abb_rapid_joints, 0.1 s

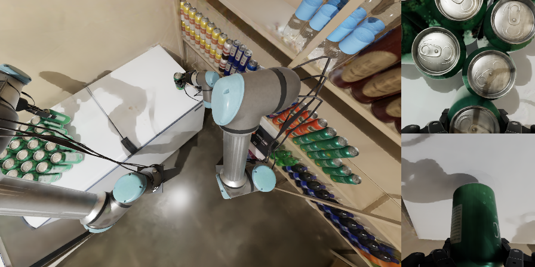R joints 100 -52 108 -195 -55 -26, 654 101 105, 51 67 -54, -79 61 1, 63. L joints 134 -54 76 -111 -90 74, 421 887 102, 0 0 -100, 50 87 -1, 63. Camera 80 -1 757, 26 -4 -97, -6 -100 2
T_ROB_R: MoveAbsJ [99.9,-51.7,108.0,-195.4,-54.8,-26.3], vmax, fine, tool0;
T_ROB_R: g_MoveTo 63.1;
T_ROB_L: MoveAbsJ [133.8,-54.4,76.0,-111.0,-89.8,73.5], vmax, fine, tool0;
T_ROB_L: g_MoveTo 62.7;

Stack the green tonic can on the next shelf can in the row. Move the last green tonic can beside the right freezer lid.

T_ROB_R: MoveAbsJ [97.1,-59.8,111.8,-190.0,-52.9,-28.5], vmax, fine, tool0;
T_ROB_R: g_MoveTo 23.3;
T_ROB_L: MoveAbsJ [133.6,-56.9,72.4,-105.3,-89.8,73.3], vmax, fine, tool0;
T_ROB_L: g_MoveTo 22.9;
